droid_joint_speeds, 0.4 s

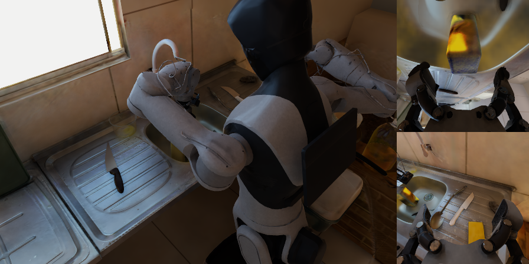R joints 19 38 4 -122 7 -29 30, 359 -440 387, 89 38 -24, 39 -92 0, 120. L joints -27 -83 25 -79 -22 -8 -81, 408 39 183, -5 16 -99, -95 -32 0, 110. Camera -349 637 1000, 56 -51 -65, -68 -74 0

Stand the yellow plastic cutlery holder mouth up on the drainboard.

[0.00, 0.00, 0.00, 0.00, 0.00, 0.00, 0.00, 0.00, -0.03, -0.10, 0.29, -0.01, -0.09, -0.02, 0.27, 0.42]
